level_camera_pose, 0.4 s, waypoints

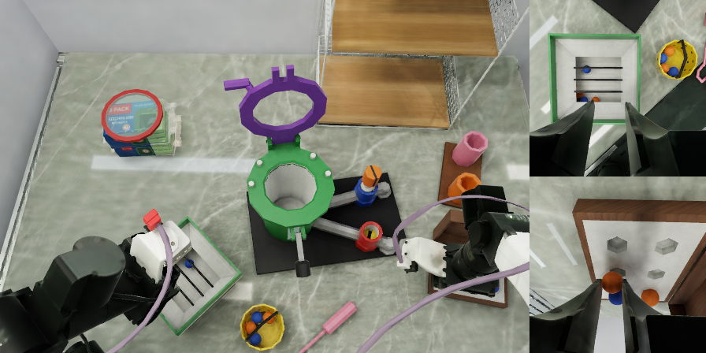R 354 830 173, 1 100 -3, 19 3 98, 21. L -167 665 146, 51 71 49, 70 0 -72, 31. Camera 869, -3 90 43, 100 3 0
R589708293501600497519503598021 L458666286551571549570500428031

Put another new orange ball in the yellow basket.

R578693291494600504527498596018 L458666286551571549569500428030
